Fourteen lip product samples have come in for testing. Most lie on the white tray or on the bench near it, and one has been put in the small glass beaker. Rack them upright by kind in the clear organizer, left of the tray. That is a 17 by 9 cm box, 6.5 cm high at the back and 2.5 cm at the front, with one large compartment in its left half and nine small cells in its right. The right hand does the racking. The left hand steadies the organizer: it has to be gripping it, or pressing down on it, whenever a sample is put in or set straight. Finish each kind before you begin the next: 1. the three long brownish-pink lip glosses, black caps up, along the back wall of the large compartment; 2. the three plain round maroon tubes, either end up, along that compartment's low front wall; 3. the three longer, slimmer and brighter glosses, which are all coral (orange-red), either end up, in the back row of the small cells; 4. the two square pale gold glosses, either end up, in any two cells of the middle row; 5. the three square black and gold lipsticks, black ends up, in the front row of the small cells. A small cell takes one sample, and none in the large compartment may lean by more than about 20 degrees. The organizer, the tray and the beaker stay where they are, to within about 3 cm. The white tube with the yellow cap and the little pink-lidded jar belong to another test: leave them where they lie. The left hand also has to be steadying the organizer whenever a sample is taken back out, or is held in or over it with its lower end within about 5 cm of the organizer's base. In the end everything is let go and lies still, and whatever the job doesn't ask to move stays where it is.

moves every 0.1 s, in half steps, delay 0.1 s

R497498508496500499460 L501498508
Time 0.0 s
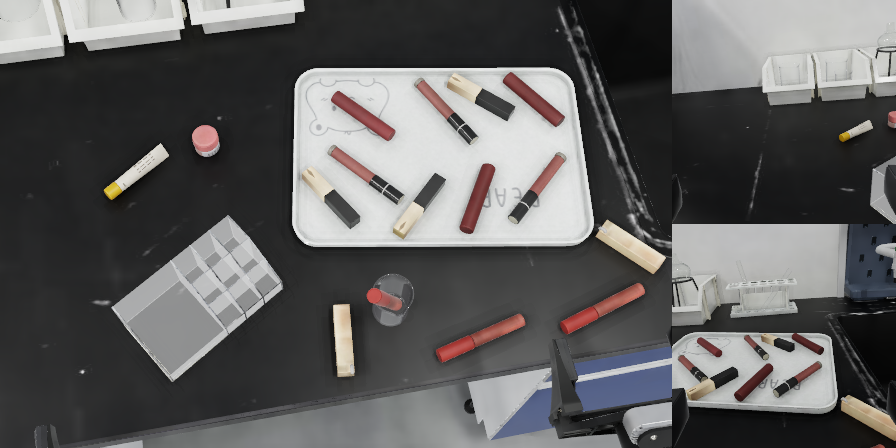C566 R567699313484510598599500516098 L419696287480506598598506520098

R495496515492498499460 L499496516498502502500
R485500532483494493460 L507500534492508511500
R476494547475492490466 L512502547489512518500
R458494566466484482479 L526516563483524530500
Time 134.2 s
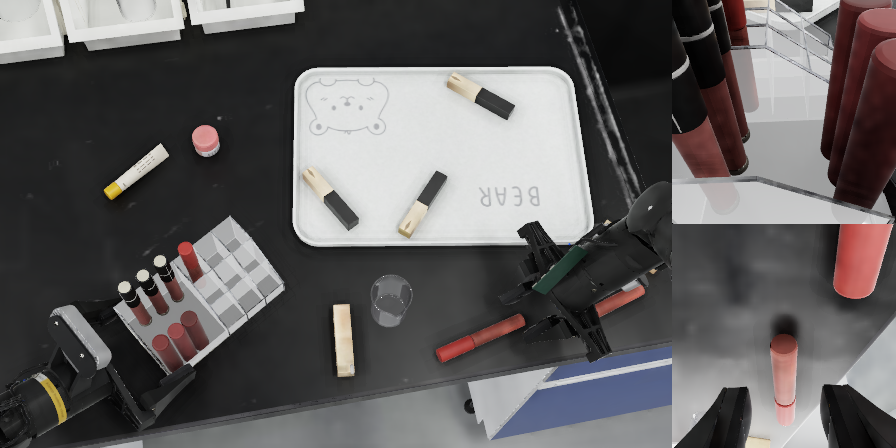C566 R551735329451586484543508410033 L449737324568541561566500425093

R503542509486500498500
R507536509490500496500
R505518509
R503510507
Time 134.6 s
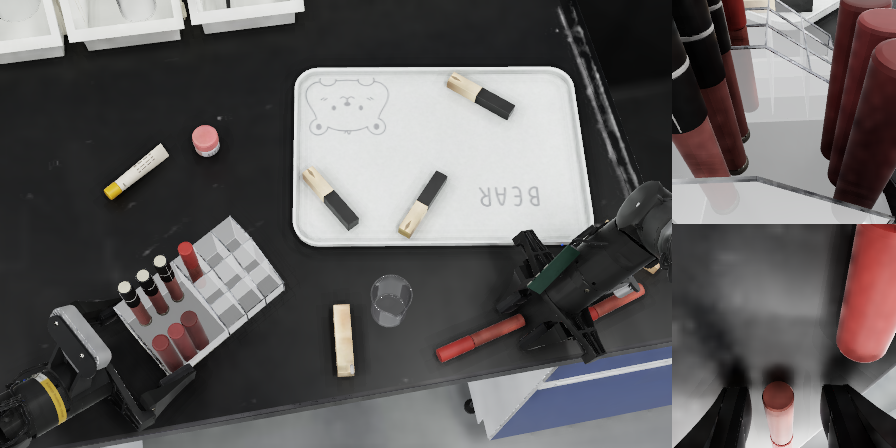C566 R551741329451584478543501410033 L449737324568541561566500425093

R503510505
R503510505
R503510505498500498476
R503510505500500498476
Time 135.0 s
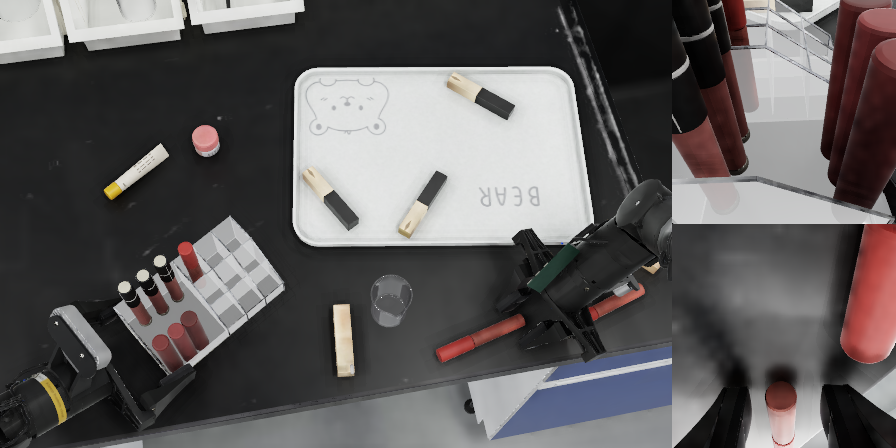C566 R551741329451584478543501410027 L449737324568541561566500425093

R504510501498500498487
R504506501498500498494
R502506498498500498494
R502506498498500498494
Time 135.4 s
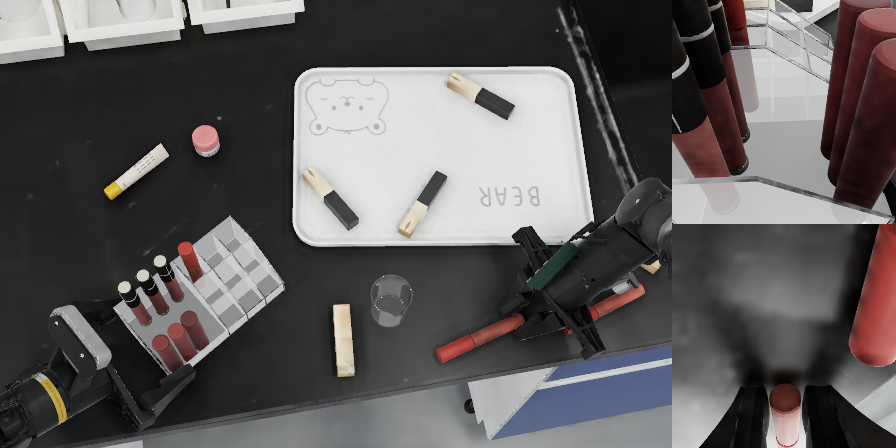C566 R551741330451584478543502410015 L449737324568541561566500425093

R500488498502502498490
R496468497508502499490
R496472497506502499490
R496476497
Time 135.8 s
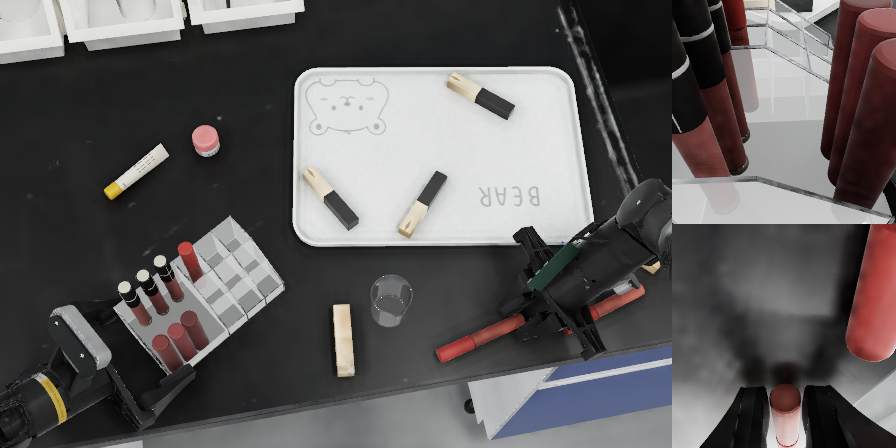C566 R551740330451585479543503410015 L449737324568541561566500425093

R496484497
R496488497
R496488497
R496488497
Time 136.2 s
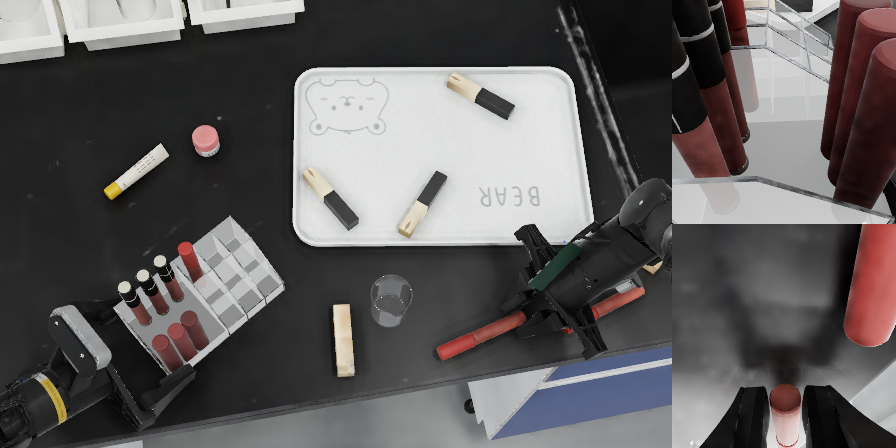C566 R551739330451585481542504410015 L449737324568541561566500425093

R497490495
R497492495
R497496495
R497498495
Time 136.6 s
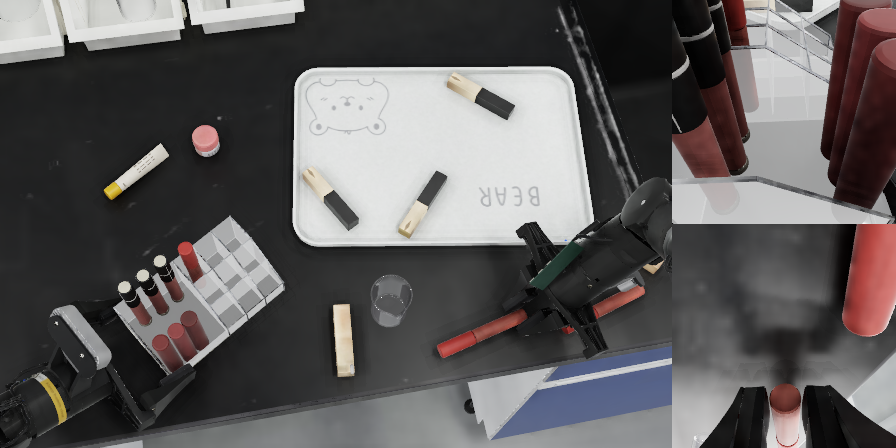C566 R552738330452586482542504409015 L449737324568541561566500425093

hold
hold
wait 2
R496486501504496501490
R491470503508494501490
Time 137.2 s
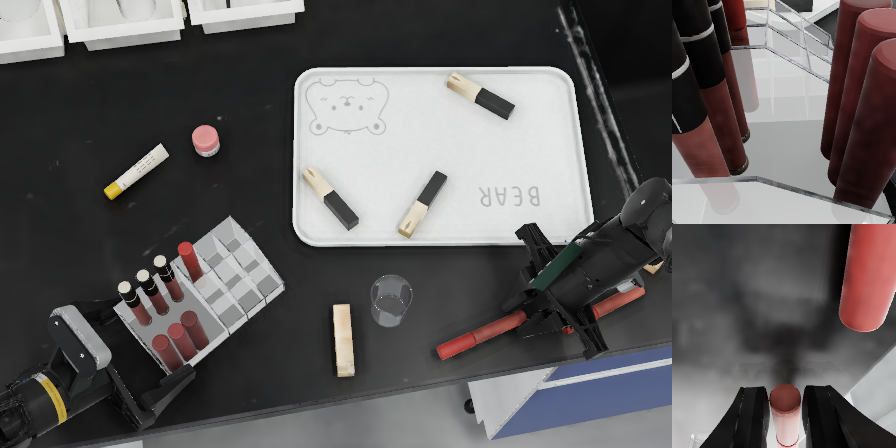C566 R551737330451585481542504409015 L449737324568541561566500425093

R474456508522480504490
R461448514533468508490
R444442521547452512490
R432438529554444515490
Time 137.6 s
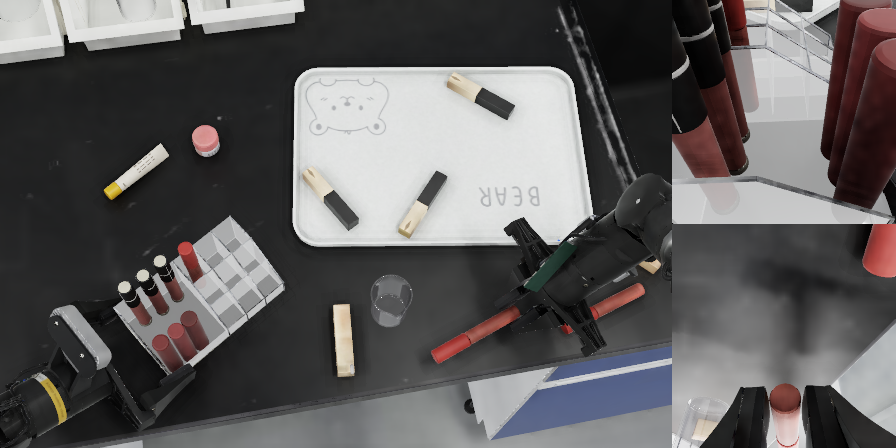C566 R547731329452586484553514416015 L449737324568541561566500425093

R421436533558440518490
R417436537560438518490
R417438537561438520490
R414438538563438521490
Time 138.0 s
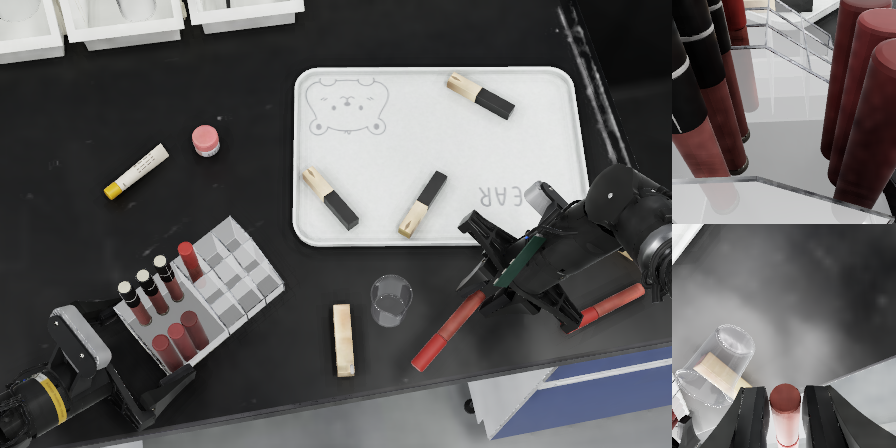C566 R536723331449585490575539447015 L449737324568541561566500425093

R412438540563438521490
R410438544565440521490
R407438545567442523490
R405438545567442523490
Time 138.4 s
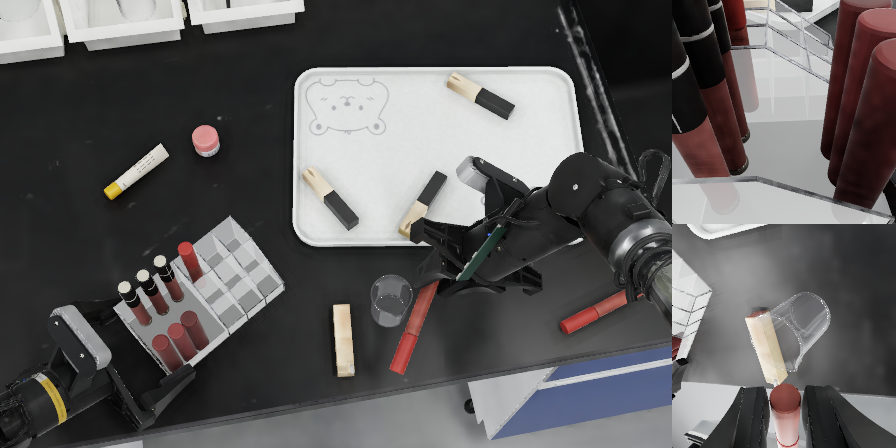C566 R522715332443582493582557493015 L449737324568541561566500425093

R403440547569444526490
R401444548569446526490
R399446548569448526490
R398446550569448526490
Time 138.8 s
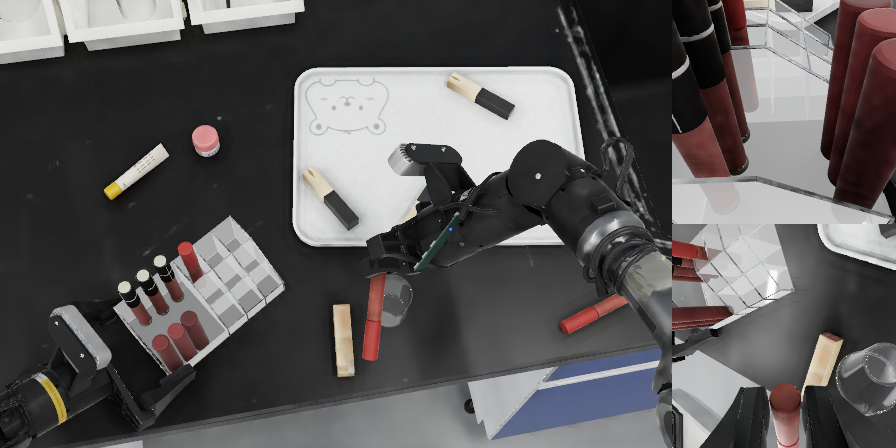C566 R508708334435576494568561540015 L449737324568541561566500425093

R396444550570450528490
R395442547570452530490
R393442547572454530490
R391440547572456532490
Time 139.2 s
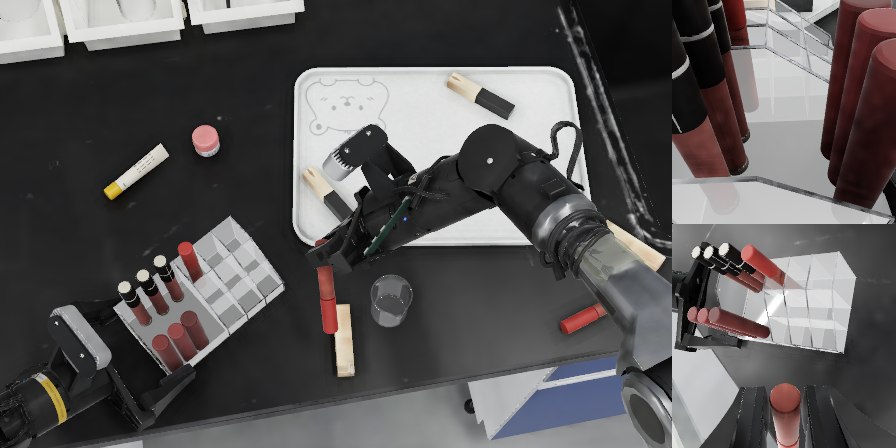C566 R494703337428569493540549578015 L449737324568541561566500425093

R389440546574458533490
R387438546575460535490
R393440545569466534490
R402442542563472533490
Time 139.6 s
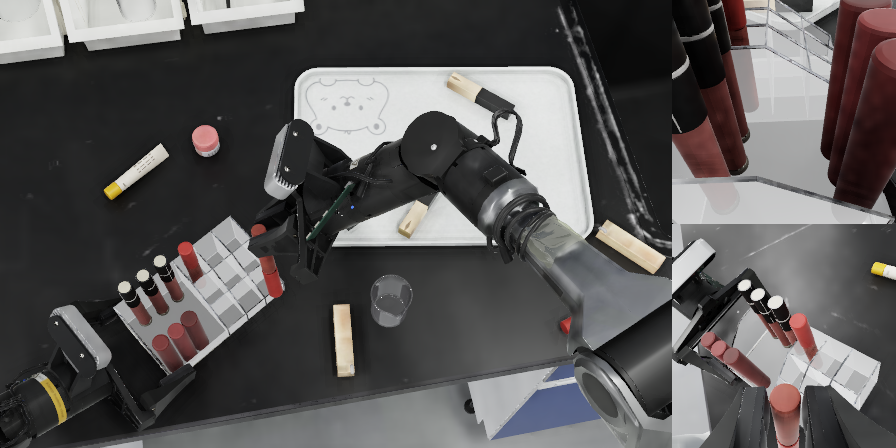C566 R477700339421561491506521597015 L449737324568541561566500425093

R422444540548484528490
R437446536536492524490
R460446534525502520490
R474448532517508519490
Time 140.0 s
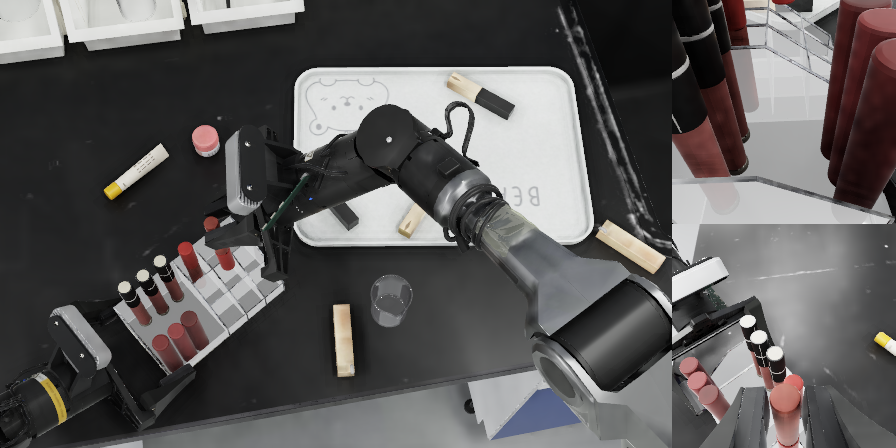C566 R467700341418557489488501599015 L449737324568541561566500425093

R483448530511512516490
R485448530510512516490
R485448530508514515490
R485448528508514515490
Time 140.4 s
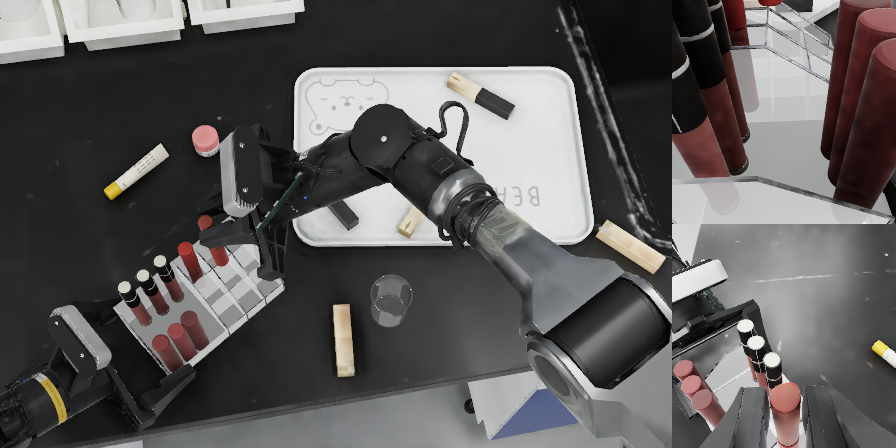C566 R466699342417556490486498599015 L449737324568541561566500425093

R490456523506512513490
R493468515505508509490
R499476506505502505490
R500482502
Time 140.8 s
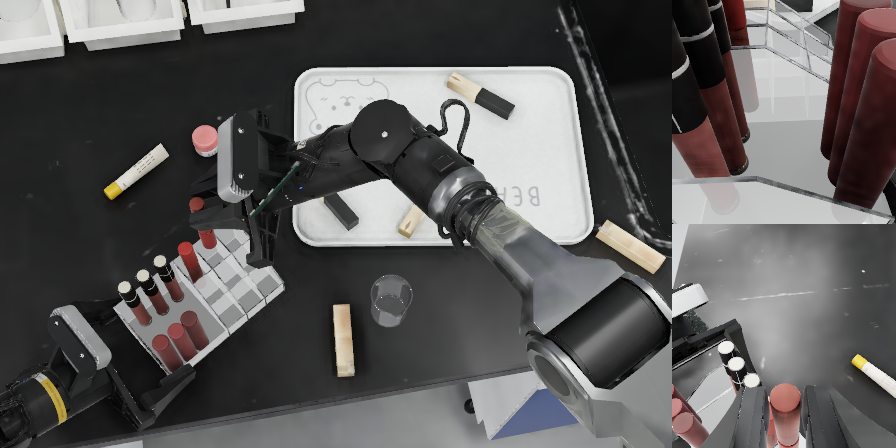C566 R464696345414552496492496600015 L449737324568541561566500425093

R502488500
R502496500
hold
hold
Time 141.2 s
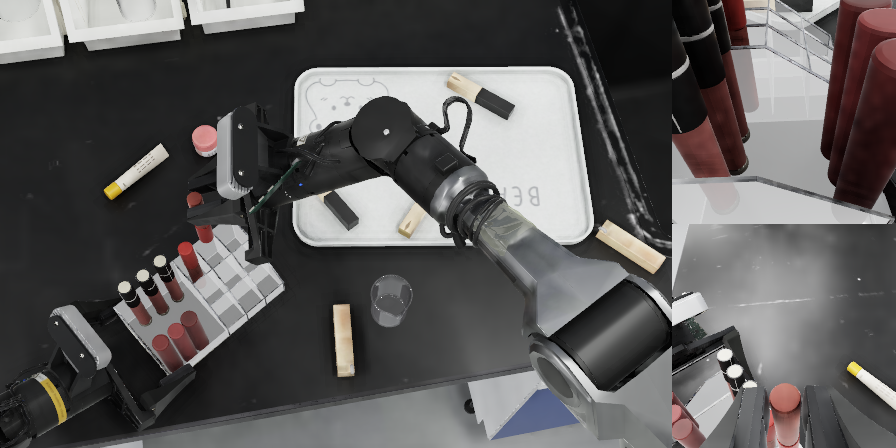C566 R463694345414551496492494599015 L449737324568541561566500425093

hold
R500518500496500497490
R500532502493500495490
R497546506491500494490
R495558507489500492490
R495562507489500492490
R495558505491500494490
R498558502492498497490
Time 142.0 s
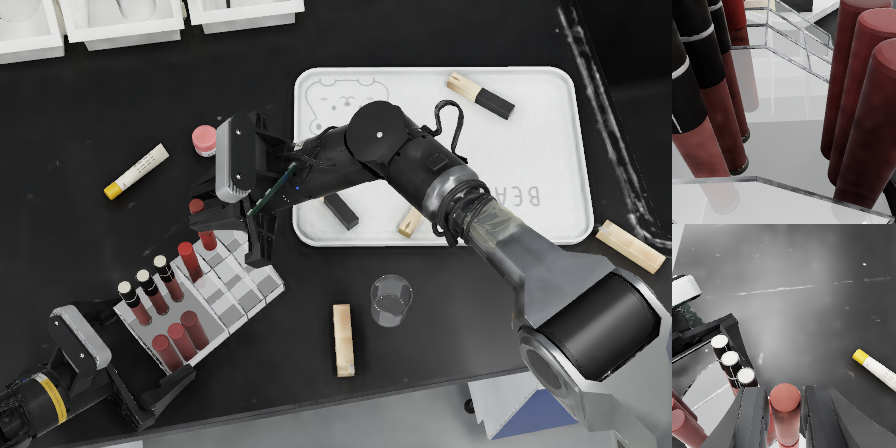C566 R463700346415553494492498600015 L449737324568541561566500425093

R498562500494498497490
R500568500494498497490
R502570500494498497490
R500570498
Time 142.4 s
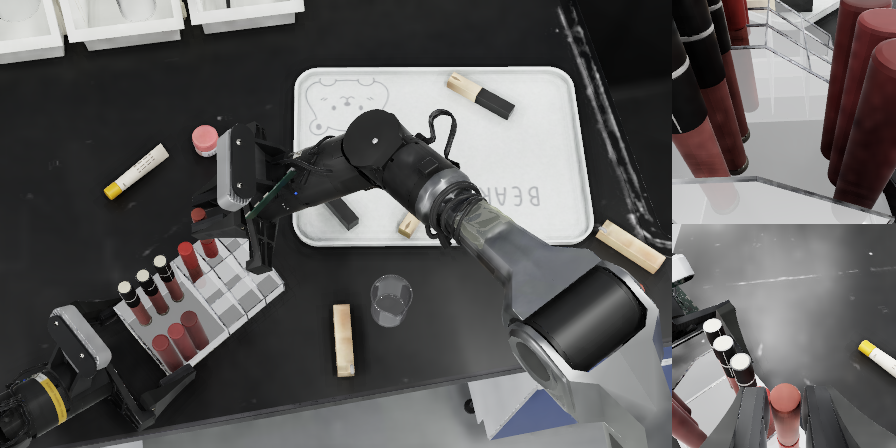C566 R463706346415553493491498600015 L449737324568541561566500425093

R500568498
R503556496
R503546494
R503532492
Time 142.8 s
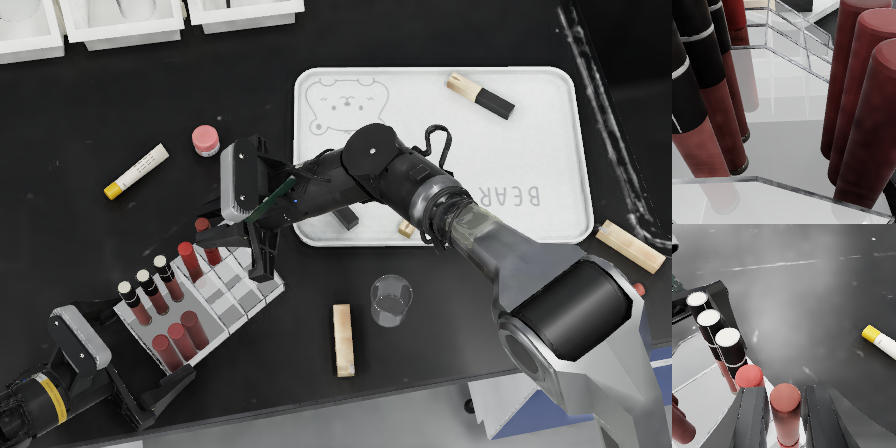C566 R462713347415553493491498600015 L449737324568541561566500425093

R501526492
R502522490494498499490
R504522490494498499490
R504522488494498497490
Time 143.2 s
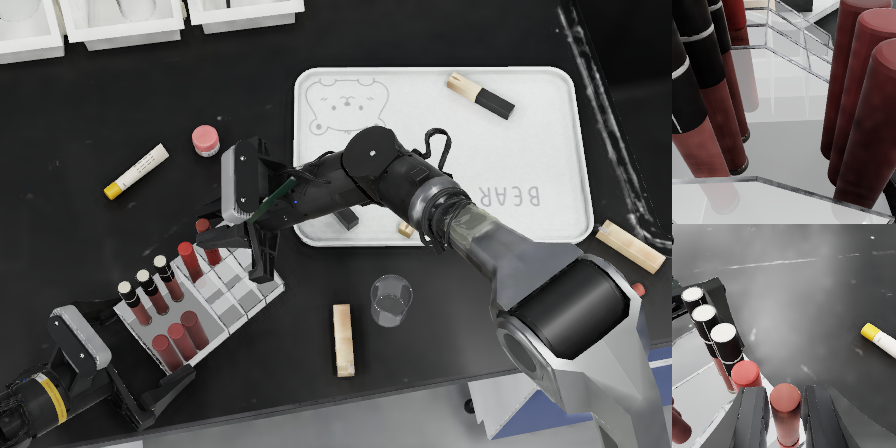C566 R462714347415552494491498600015 L449737324568541561566500425093

R504522488494496497490
R504518490494498497490
R501512492
R501506492
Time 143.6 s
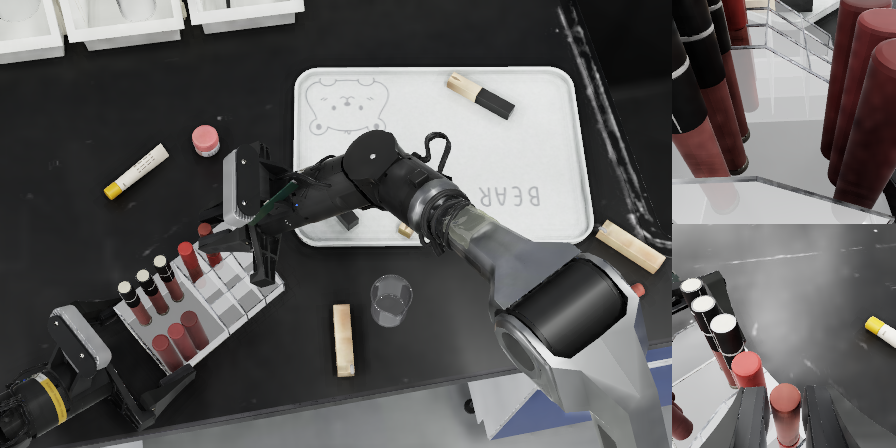C566 R463717347415553493491499600015 L449737324568541561566500425093

R499502494
R499500496
R499498496
R499498496
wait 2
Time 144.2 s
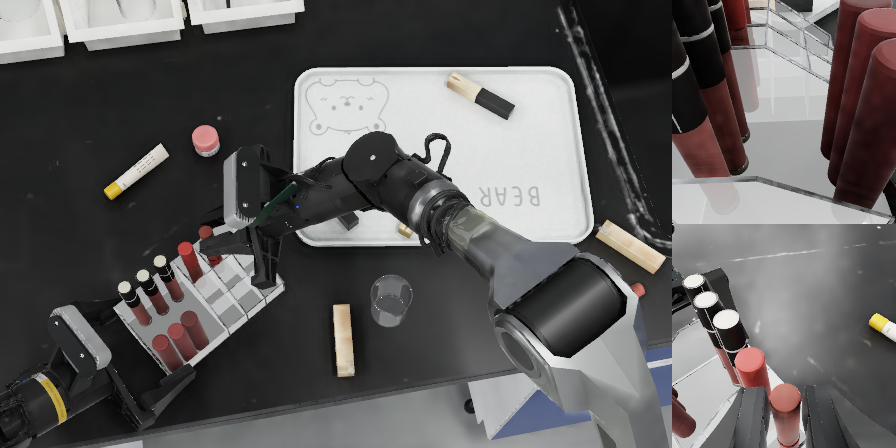C566 R463717346416553492491500600015 L449737324568541561566500425093

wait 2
R500500500500498500514
R500498500500498500510
R500498500502500500506
hold
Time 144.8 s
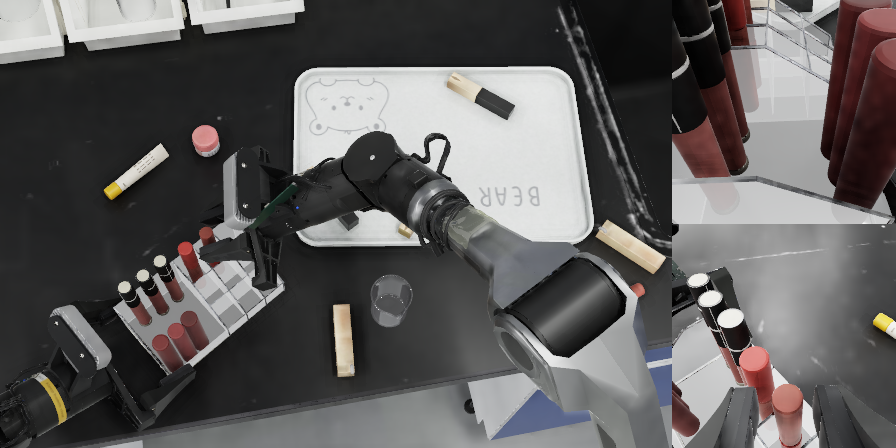C566 R463717346416553491490501599025 L449737324568541561566500425093

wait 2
R508488503
R516476503498502500500
R526464504
R534454506
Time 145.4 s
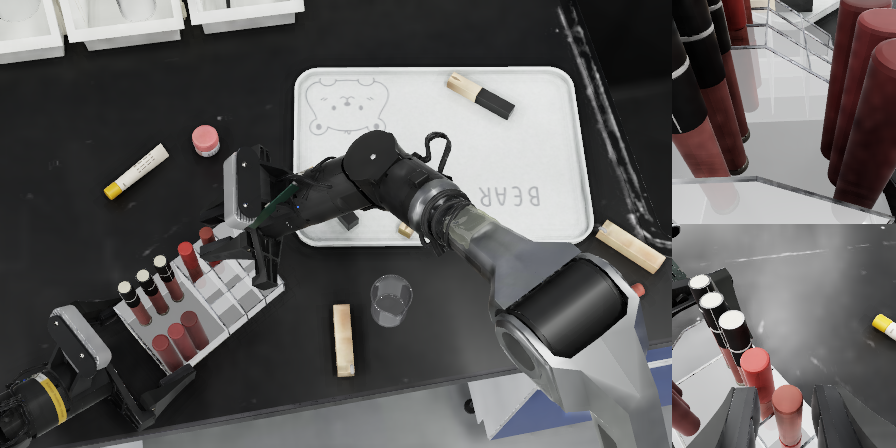C566 R463716346416553491490501600024 L449737324568541561566500425093

R550462502503502492500
R561476498505502485500
R590496493509504469500
R613510489511504457500
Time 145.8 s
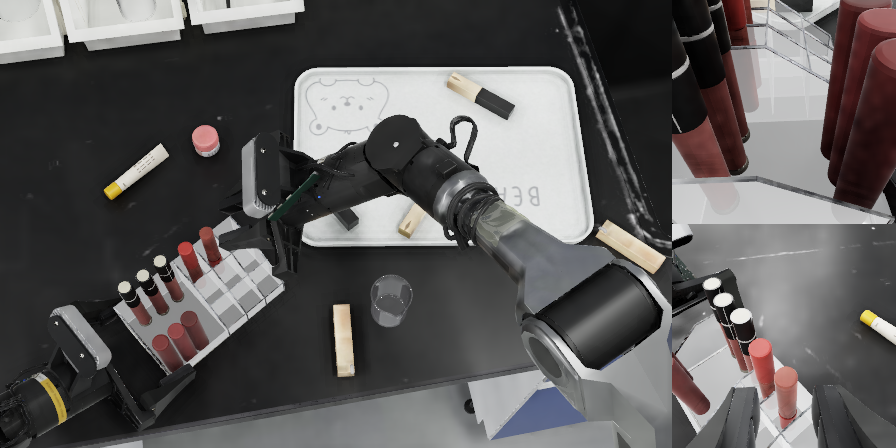C566 R471710346418558493491499600024 L449737324568541561566500425093

R640524487517506446509
R654534487520506439509
R662542489525506435505
R664546489526504431500
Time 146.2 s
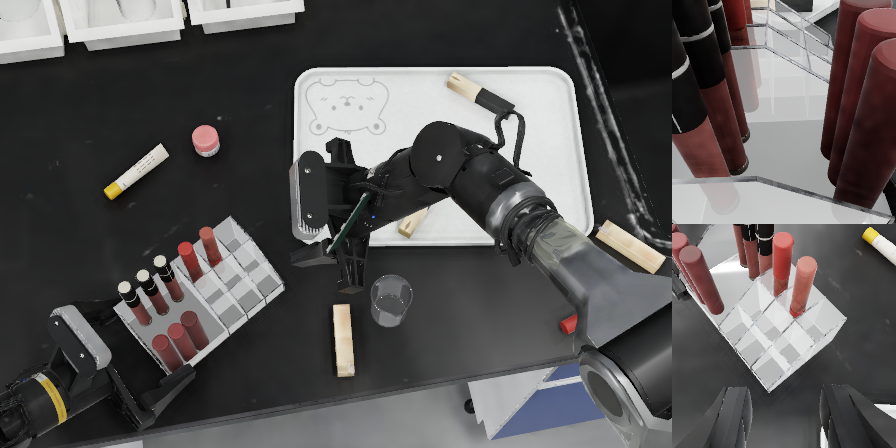C566 R492711342438578500490492599032 L449737324568541561566500425093

R666550489528504430500
R668550492530502428500
R670552492530498428500
R667552494529494426500
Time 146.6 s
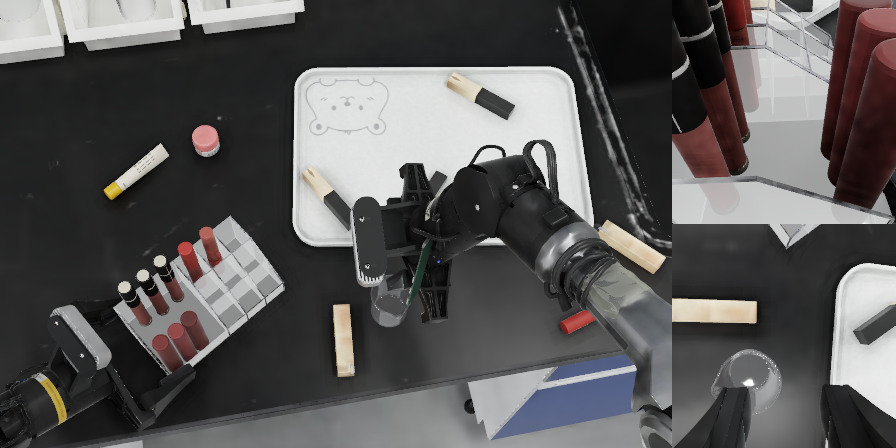C566 R518715337470595511485484597032 L449737324568541561566500425093

R665552493529490424500
R663552493529486424500
R661552493527480423500
R657552494523476423500
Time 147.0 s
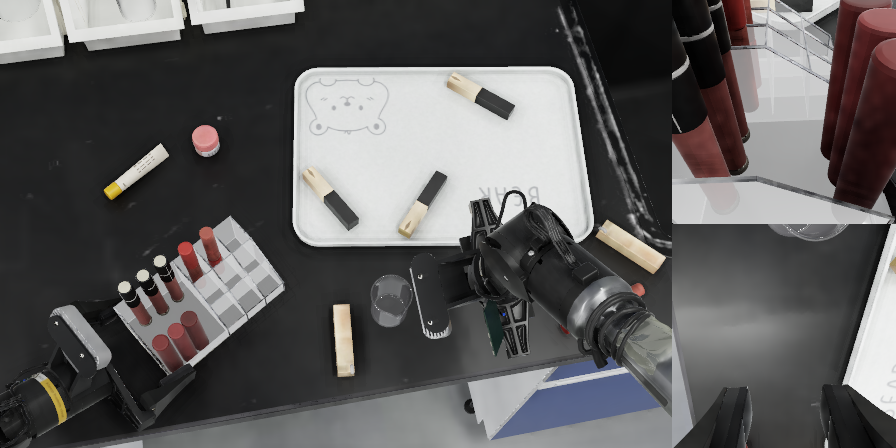C566 R544721332507597521475481595032 L449737324568541561566500425093

R634552496518474432500
R616550497512474441500
R578546505507476457500
R551542509503478468500
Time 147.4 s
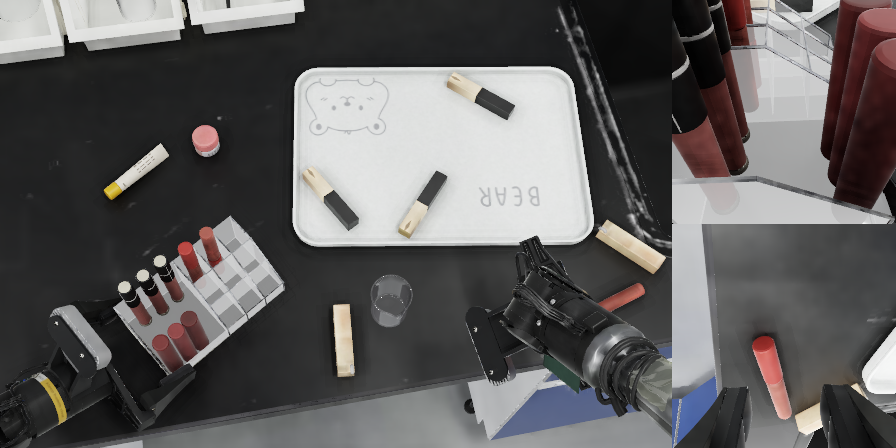C566 R565727328534589530463483591032 L449737324568541561566500425093

R530532513502480478500
R518526513499482482500
R514522513497484483500
R512520510495484483500
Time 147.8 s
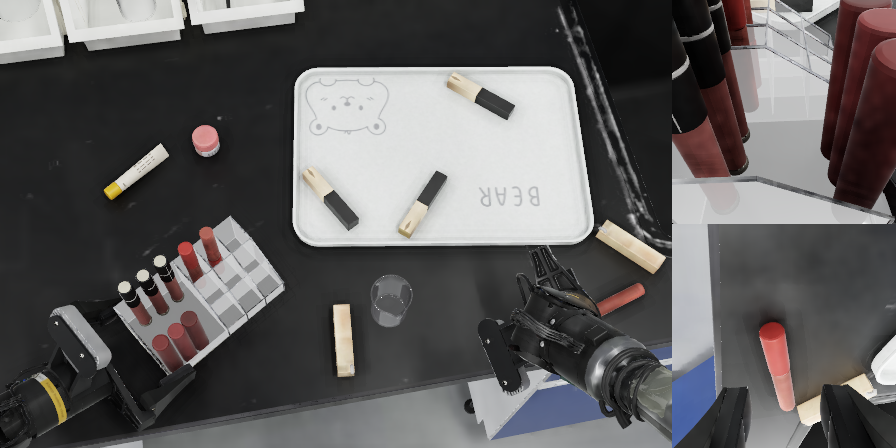C566 R568729328537586534461481590032 L449737324568541561566500425093

R512520510493484483500
R512520510493484483500
R511516510496486487500
R509508508498488489500
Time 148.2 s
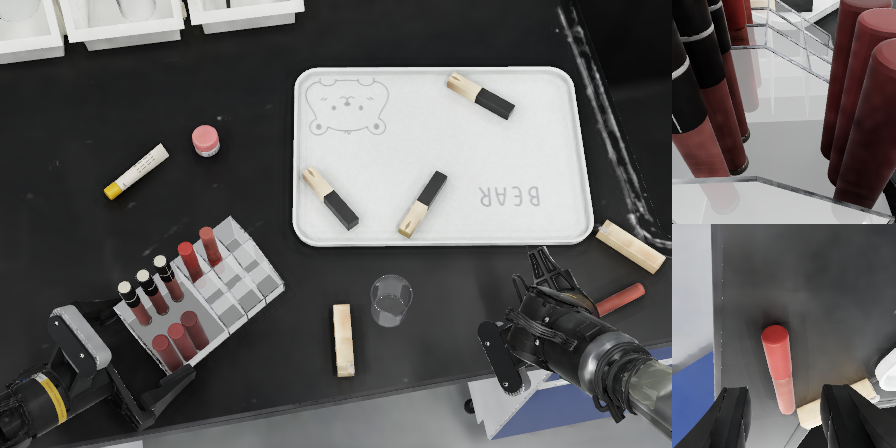C566 R569731328539586533458484589032 L449737324568541561566500425093

R507502505499492494500
R506500503
hold
hold
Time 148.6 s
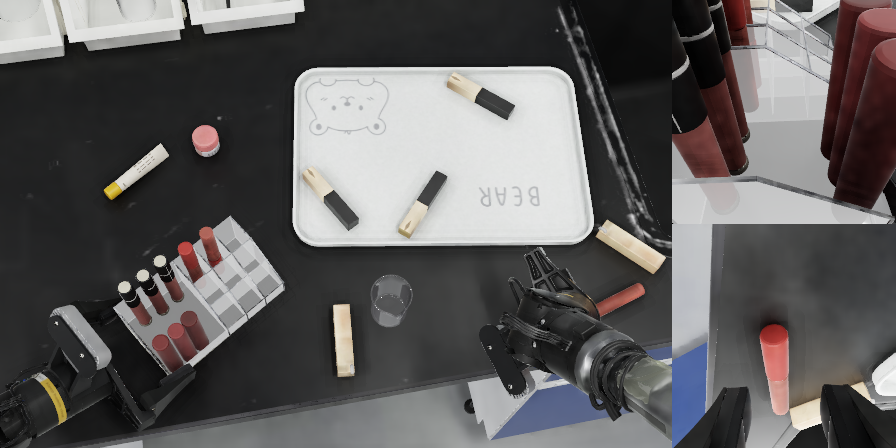C566 R569732329540585535453486587032 L449737324568541561566500425093

hold
R500514500495502495500
R498528500489500492500
R498540500484502489500
R495542503484502489500
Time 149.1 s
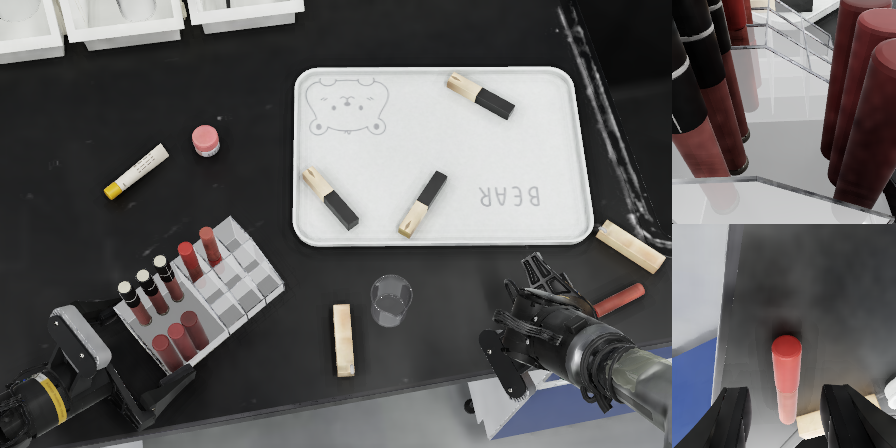C566 R570735328543585530452493588032 L449737324568541561566500425093

R491540503487502494500
R488536500488502496500
R488520502
R500500500500500500500
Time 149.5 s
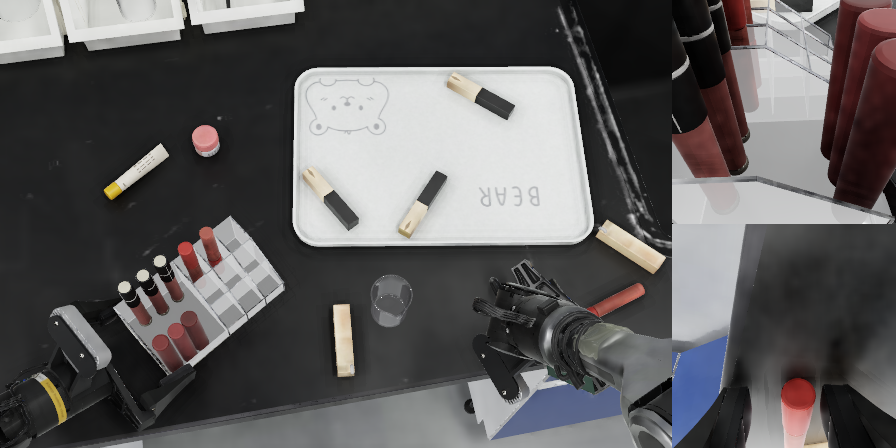C566 R570741328547585524452502588032 L449737324568541561566500425093

R500500500
hold
hold
hold
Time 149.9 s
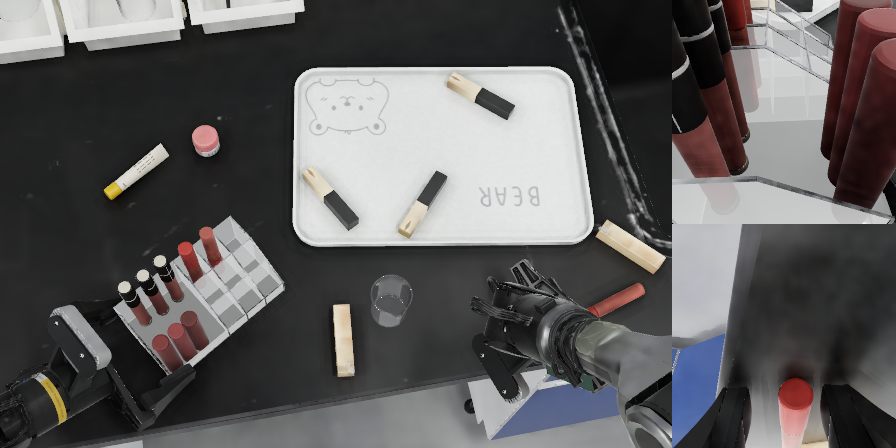C566 R570741328548584524451503587033 L449737324568541561566500425093

hold
R498500502500502502476
R495500505502502502476
R495500505502502502487
R495500505502502502494
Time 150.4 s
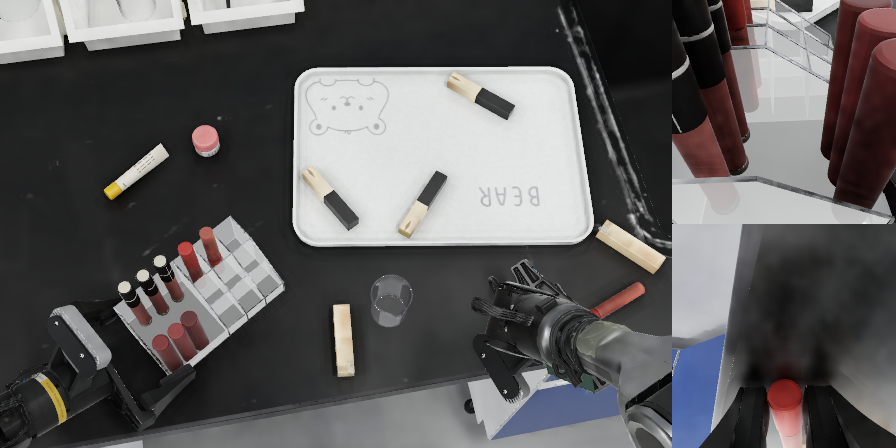C566 R571741328548585524451503587015 L449737324568541561566500425093

R495500505502502502494
R495500505502502502494
R495488505505502505490
R495476505511502508490
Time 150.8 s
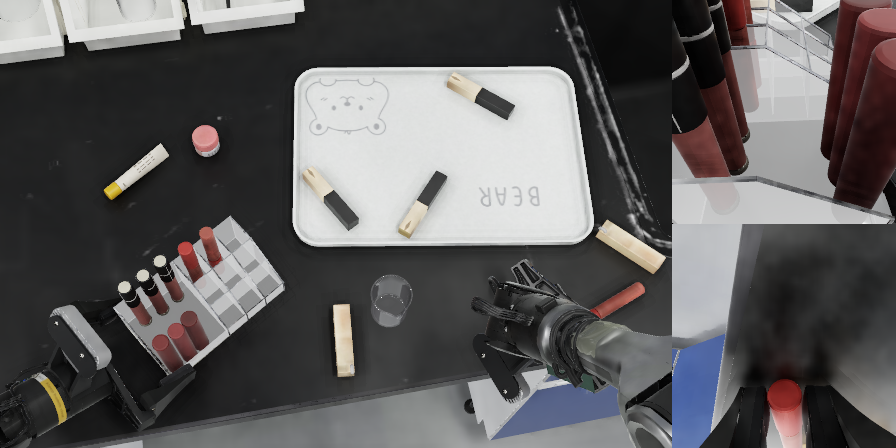C566 R571741328548585524451503587015 L449737324568541561566500425093

R495478505509502508490
R500482500506502503490
R505488497
R505490497
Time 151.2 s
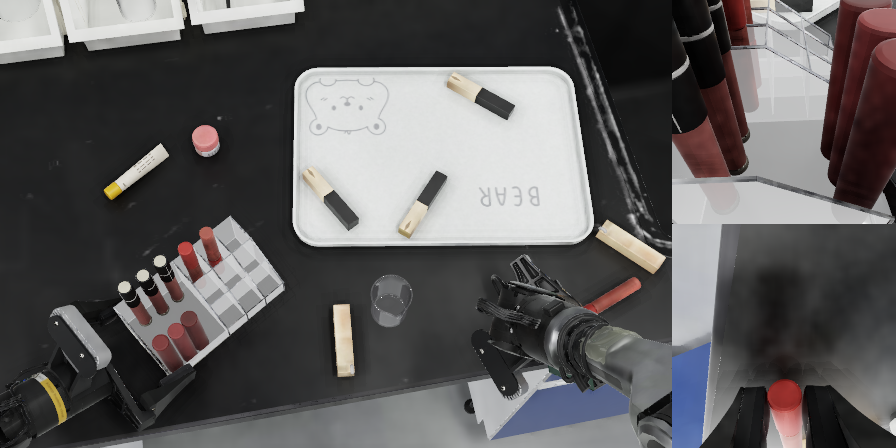C566 R569740329544586527451498587015 L449737324568541561566500425093

R505490497
R505490497
R505490497
R505494497
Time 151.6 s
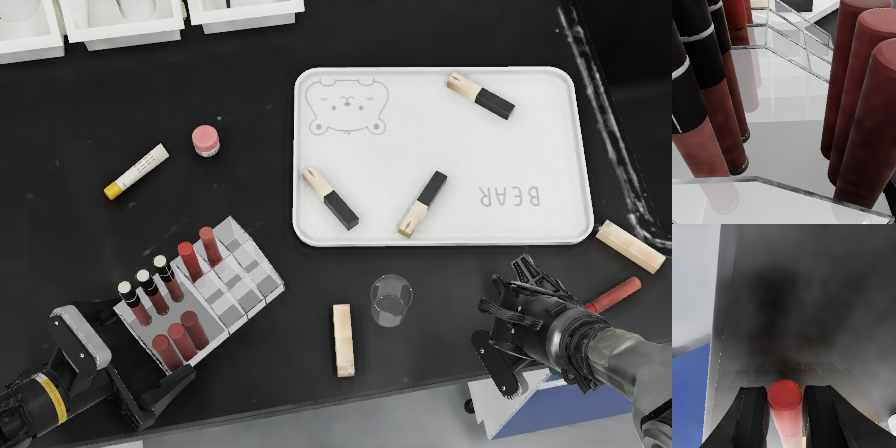C566 R569739329544586528451497587015 L449737324568541561566500425093

R505496497
R504498499
hold
hold
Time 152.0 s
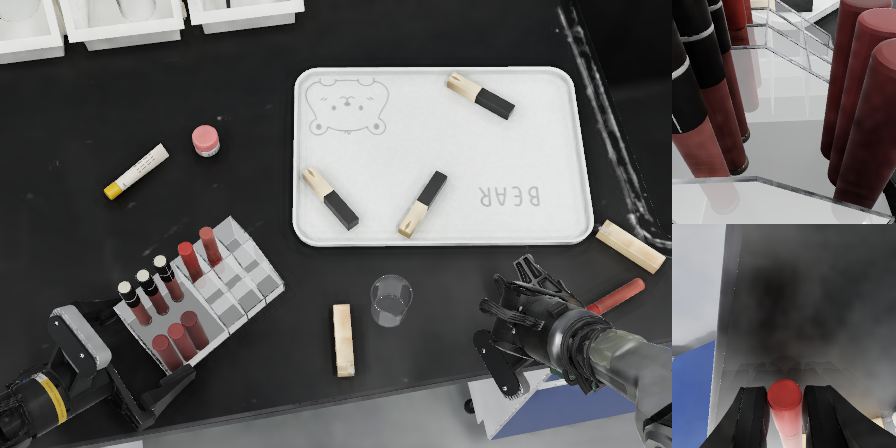C566 R570739329545585527452497588015 L449737324568541561566500425093

hold
R494486501501502504490
R489472502503502507490
R468454509507506519490
R446442519511508528490
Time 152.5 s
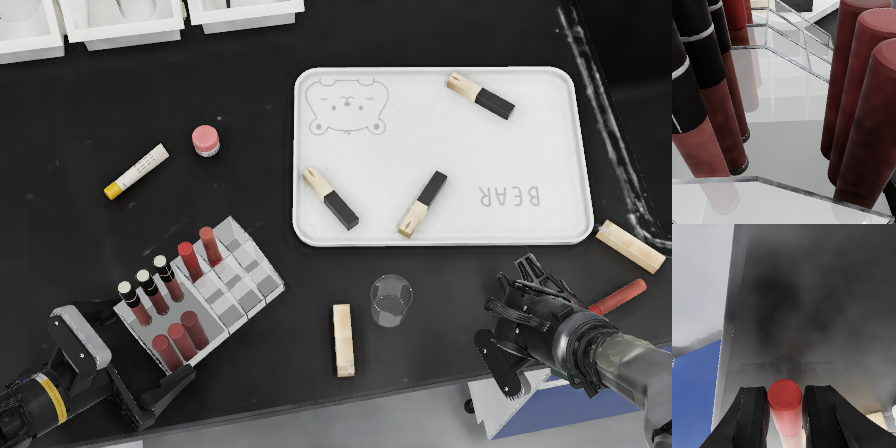C566 R569736328543586527453496588015 L449737324568541561566500425093

R414428530513510545490
R390420536513512557490
R370412539511512569490
R359408541508514574490
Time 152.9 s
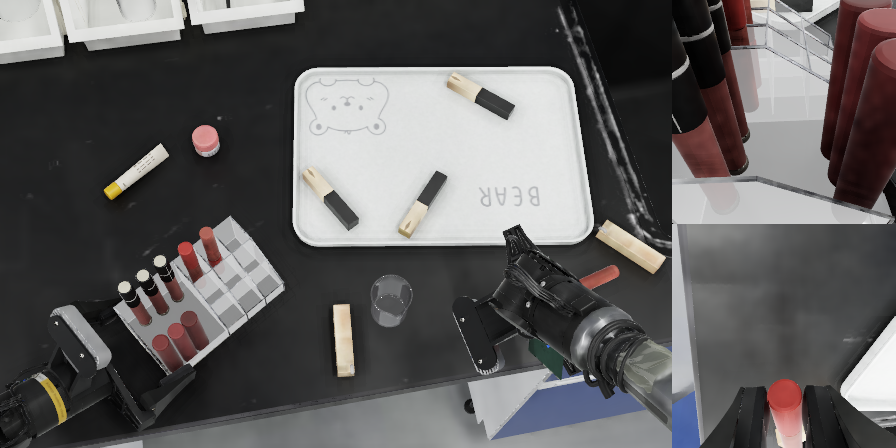C566 R557725332525592529462482591015 L449737324568541561566500425093

R351408542503512578490
R347406543501510579490
R342406544499508579490
R340410548495508580490
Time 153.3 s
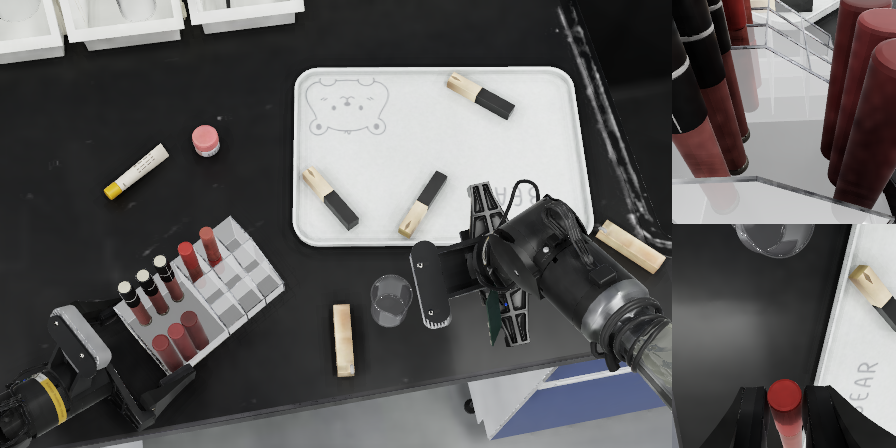C566 R536712335491596525477473594015 L449737324568541561566500425093

R336412547490506582490
R334410549488504581490
R332408549488502581490
R332404549486502583490
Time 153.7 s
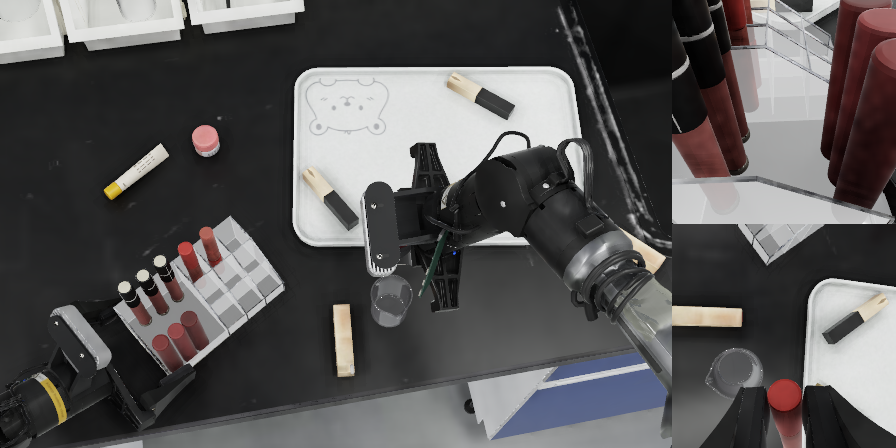C566 R512702339457589515487477597015 L449737324568541561566500425093

R332404547484500583490
R334402547482500582490
R349408542485500575490
R363412534487500567490
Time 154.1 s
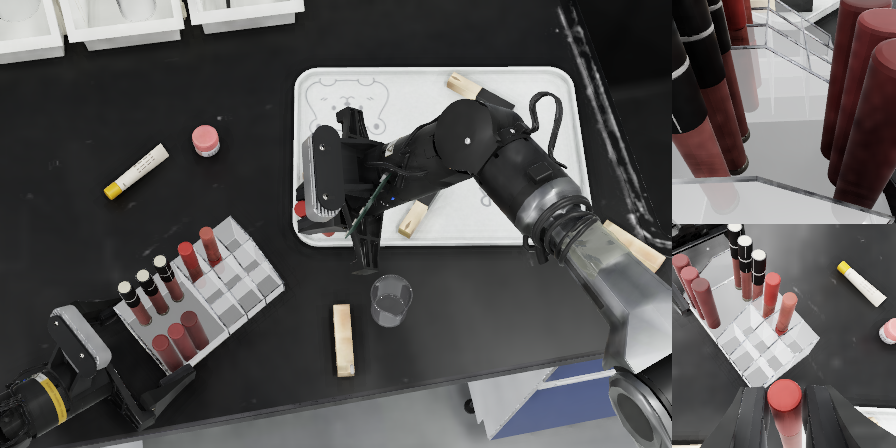C566 R488695345429570502490486598015 L449737324568541561566500425093

R394418527493502554490
R419422523497504542490
R448426518499506532490
R465428514500508526490
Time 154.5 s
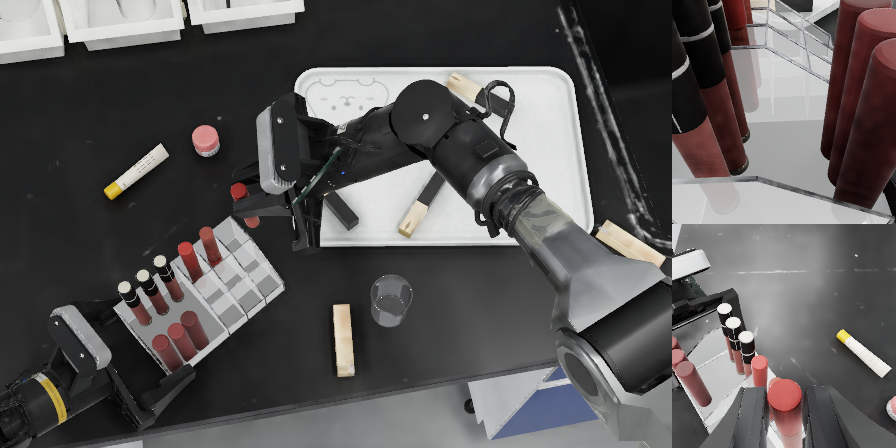C566 R474694348418557496488490599015 L449737324568541561566500425093

R476430510502510525490
R480430511502510523490
R480432511502510523490
R480432509500512522490
